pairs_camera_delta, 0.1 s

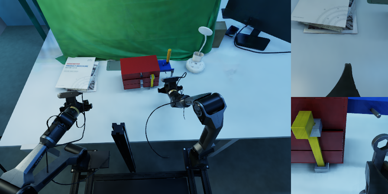R 135 -81 1021, -13 -48 87, 99 -13 7, 12. L -333 28 838, -11 -29 95, 99 -11 8, 60. Camera 914, 0 -54 -84

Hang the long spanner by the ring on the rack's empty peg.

R: position x=-3 y=-21 z=-10 rotation rx=+3.4 ry=-0.9 rz=+0.6 grip=-12 | L: position x=+0 y=-1 z=-2 rotation rx=+0.1 ry=-0.2 rz=+0.1 grip=+1
